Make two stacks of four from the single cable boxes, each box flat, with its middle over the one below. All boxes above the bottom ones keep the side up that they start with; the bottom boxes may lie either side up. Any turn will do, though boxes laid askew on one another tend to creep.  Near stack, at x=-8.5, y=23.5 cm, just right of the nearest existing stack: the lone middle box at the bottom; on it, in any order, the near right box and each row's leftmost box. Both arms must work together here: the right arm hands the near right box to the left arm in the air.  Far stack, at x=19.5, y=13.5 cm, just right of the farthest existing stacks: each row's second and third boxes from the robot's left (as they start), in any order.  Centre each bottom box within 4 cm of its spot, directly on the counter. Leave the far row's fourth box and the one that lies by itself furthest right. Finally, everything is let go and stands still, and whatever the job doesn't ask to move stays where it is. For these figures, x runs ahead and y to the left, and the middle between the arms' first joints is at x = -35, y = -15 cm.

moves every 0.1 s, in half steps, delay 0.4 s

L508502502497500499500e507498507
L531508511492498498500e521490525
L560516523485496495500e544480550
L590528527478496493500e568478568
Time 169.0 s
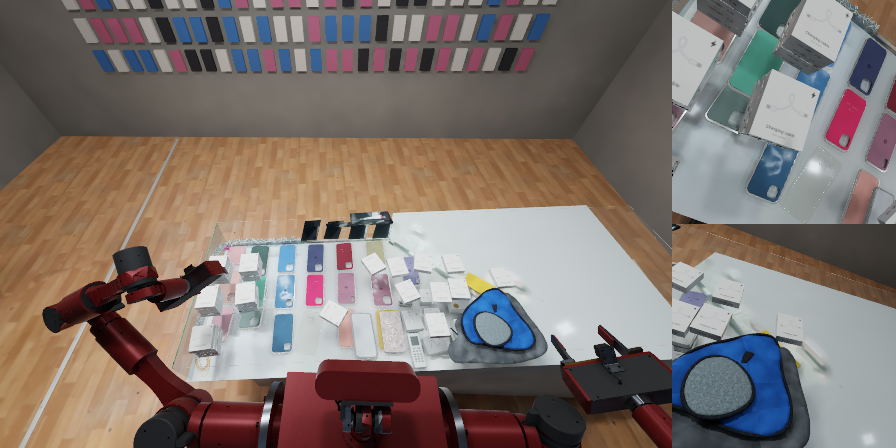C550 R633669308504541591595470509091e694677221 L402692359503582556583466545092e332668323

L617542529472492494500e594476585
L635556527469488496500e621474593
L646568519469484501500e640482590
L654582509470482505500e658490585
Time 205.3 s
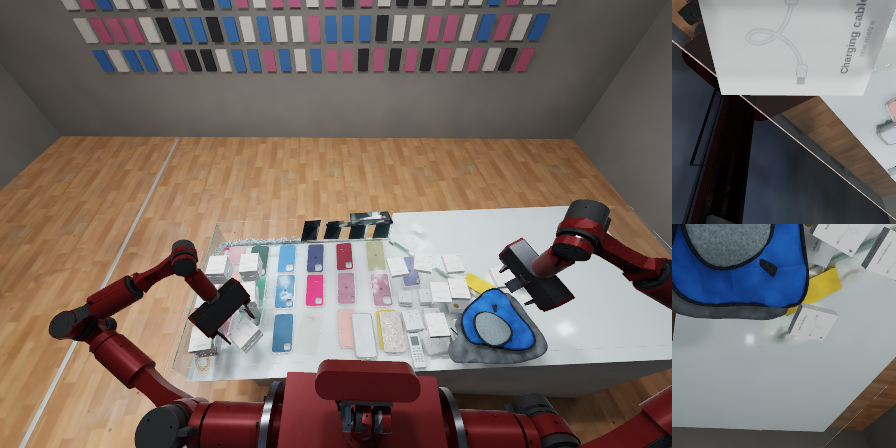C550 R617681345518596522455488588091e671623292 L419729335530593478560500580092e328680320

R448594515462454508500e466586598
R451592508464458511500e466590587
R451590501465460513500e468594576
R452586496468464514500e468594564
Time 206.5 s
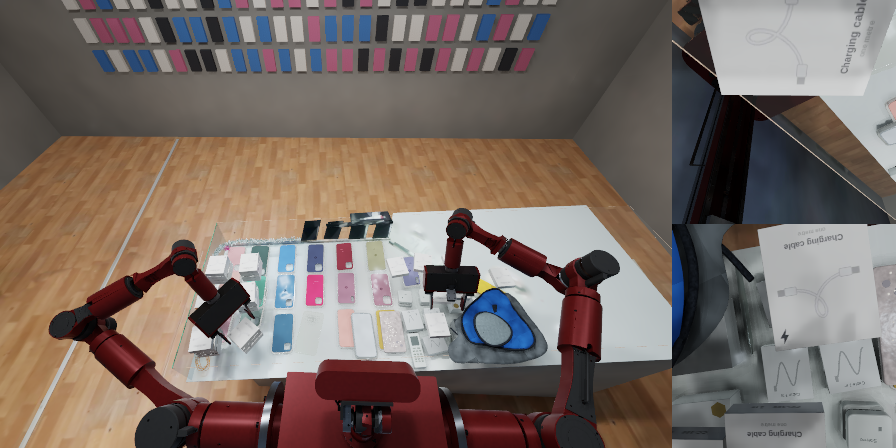C550 R587733352505592461401509509091e651672345 L419729335530593478560500580092e328680320

R491514494495496503500e495518503
R498506497e500508500
hold
hold
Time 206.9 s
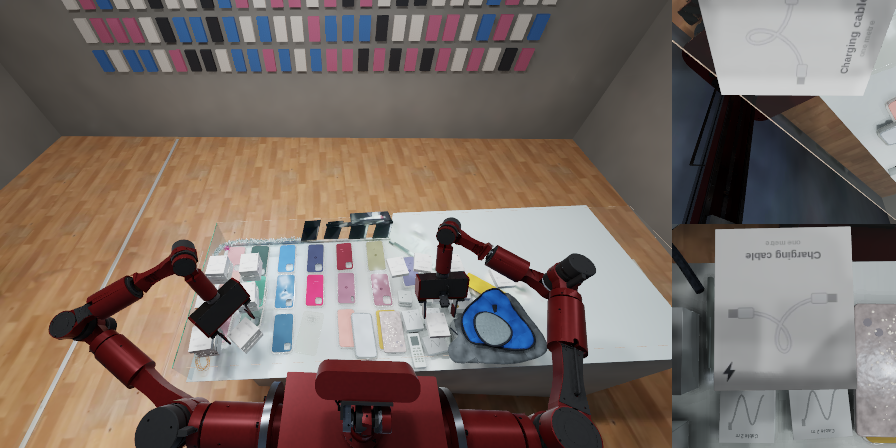C550 R582742349503587451400502497091e648683347 L419729335530593478560500580092e328680320

hold
hold
R505510504
R509518506
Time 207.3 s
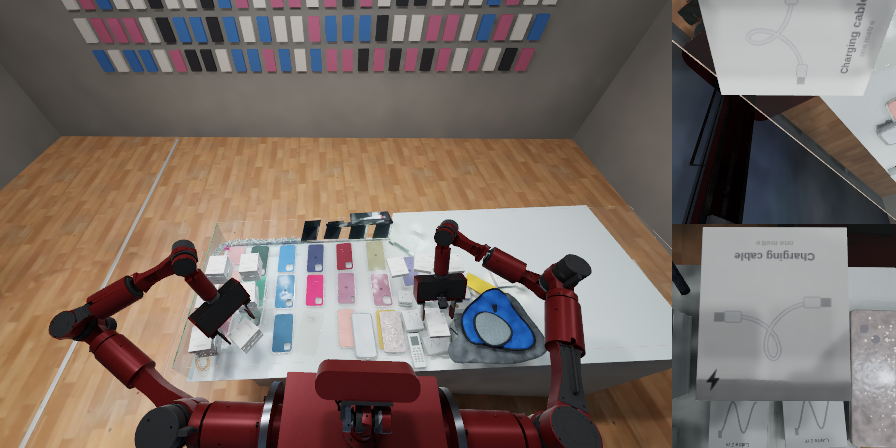C550 R581743348503587450400500496091e647685348 L419729335530593478560500580092e328680320

R505512504
R500510500
R500514500
R500518500
R500516500
R500510500
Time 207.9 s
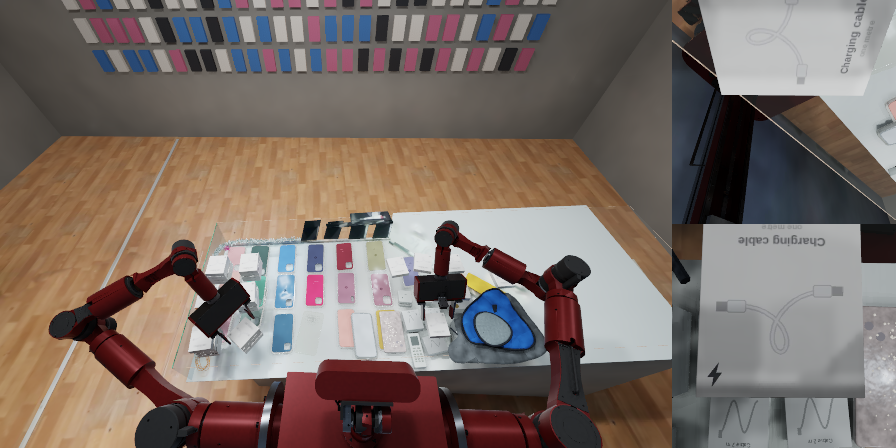C550 R582745349502587450400500495091e647686348 L419729335530593478560500580092e328680320

R500508500
R500510500
R500506500501502502460
R500500500501502502460
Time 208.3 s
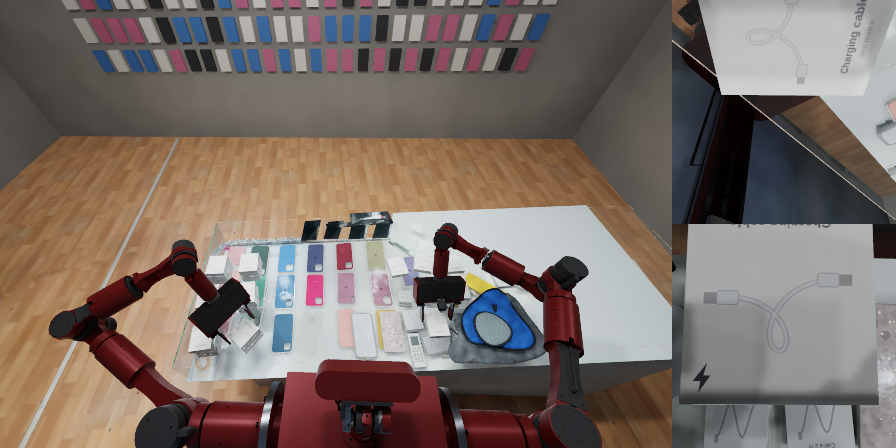C550 R582748349502587450400500495091e648688348 L419729335530593478560500580092e328680320

R501500502502500499483
R500500500500500500484
R500500500500500500484
R500500500500500500484
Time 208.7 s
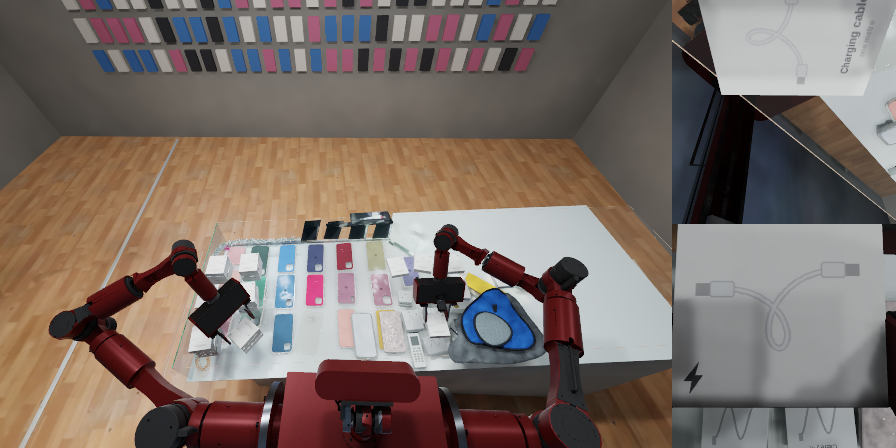C550 R582750349502587450400500496067e648689347 L419729335530593478560500580092e328680320

R500488500
R500476500
R500472500
R500472500
R500482500
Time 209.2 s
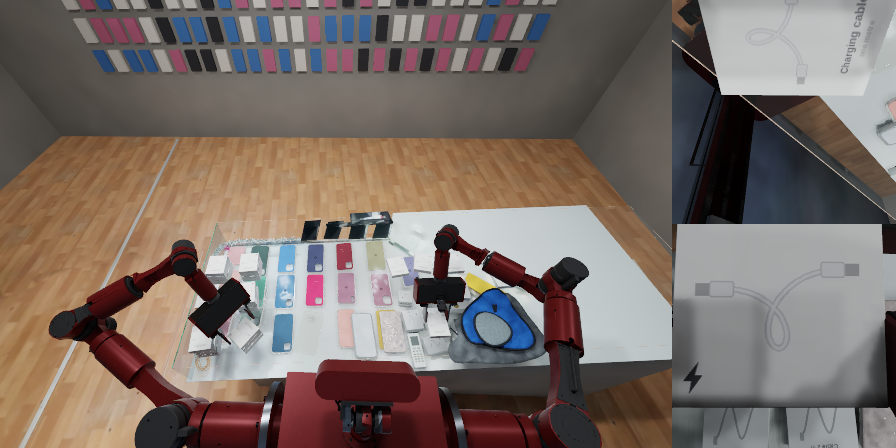C550 R582750349502587450400500496066e648688347 L419729335530593478560500580092e328680320

R500494500
hold
hold
hold
